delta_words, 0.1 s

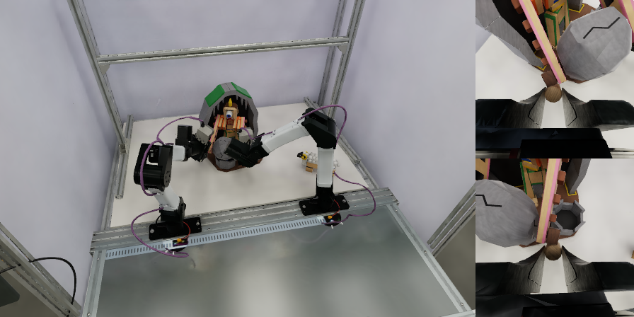R 31 909 965, -7 50 86, 99 -7 12, 33. L -161 905 997, 43 52 74, 78 20 -59, 32. Camera 999, 0 69 73, 100 0 0

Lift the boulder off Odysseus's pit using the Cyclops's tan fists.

R left 10 down 5 away 3 tipaway 3 cw 4 tipleft 1 close 33 L right 8 down 3 tipaway 2 ccw 3 tipright 1 close 32
